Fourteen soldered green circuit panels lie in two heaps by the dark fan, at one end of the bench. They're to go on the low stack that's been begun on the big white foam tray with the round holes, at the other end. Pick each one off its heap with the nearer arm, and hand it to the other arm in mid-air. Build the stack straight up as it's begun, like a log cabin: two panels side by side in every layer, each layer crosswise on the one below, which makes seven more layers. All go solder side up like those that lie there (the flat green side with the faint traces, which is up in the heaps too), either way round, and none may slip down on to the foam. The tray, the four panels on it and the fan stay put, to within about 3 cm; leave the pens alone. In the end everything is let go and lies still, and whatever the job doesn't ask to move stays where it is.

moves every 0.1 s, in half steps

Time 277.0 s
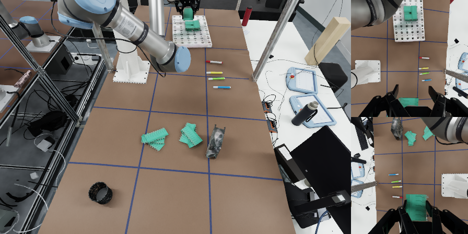C555 R520630525512599503401512510060 L525628559511599494599489492087

R521458554 L487462445
R512476531 L492480471
R506488515 L494490487
R503492508 L497496494
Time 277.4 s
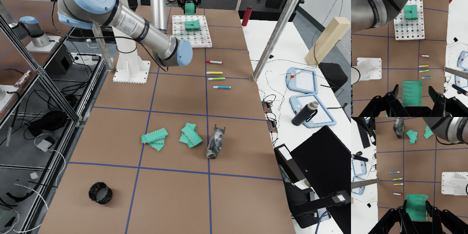C555 R522627530513599504401512509060 L523624553511599494599489492087

R503496504
L501504504
L501504506
L501504506
L503504506
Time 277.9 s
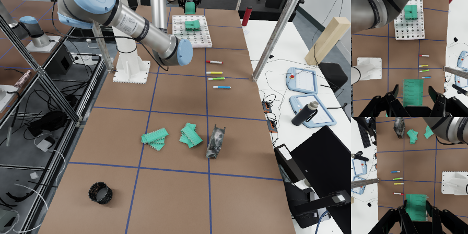C555 R522626530513599504401512508060 L523624553511599494599489492087

L503504504
hold
hold
hold
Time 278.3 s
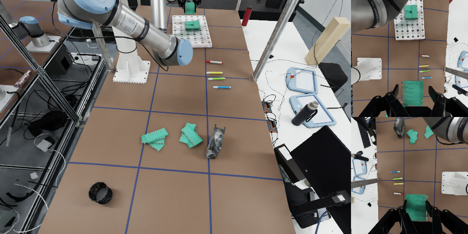C555 R522626530513599504401512508060 L523624554511599494599489492087

hold
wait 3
L500500498500500500485
L499502496500500500485
L499504494500500500485
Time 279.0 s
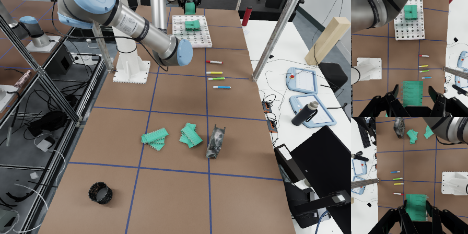C555 R522626530513599504401512508060 L524624553511599494599489492081

L499506492
L499506492
L497508490498498498500
L497508492
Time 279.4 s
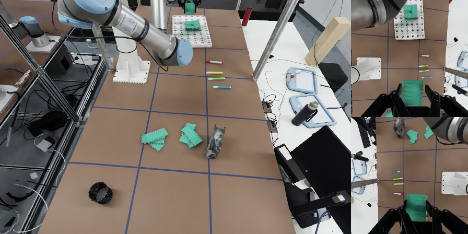C555 R522626530513599504401512508060 L524625553511599494599489492072

L497506492
L497508494
L497510496
L497510496
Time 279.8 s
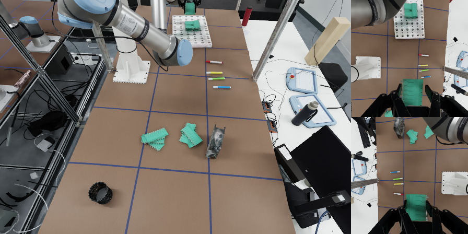C555 R522626530513599504401512509060 L524625552512599493599488493072

L497510494498498500500
L497510494
L497508496
L497508496
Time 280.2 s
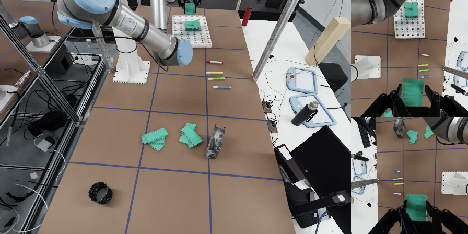C555 R522626530513599504401512508060 L524626551512599493599488494072

L498506498
L498506498500500500460
L498506500500500500460
L498504500500500500460
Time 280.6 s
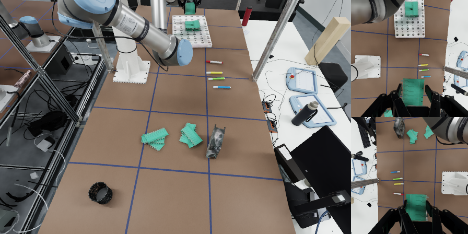C555 R522626530513599504401512508060 L524626551512599492599488494066

hold
R500500500500500500528 L500502500500500500466
R500500500500500500528 L500502500500500500467
R500500500500500500528 L500500500500500500467
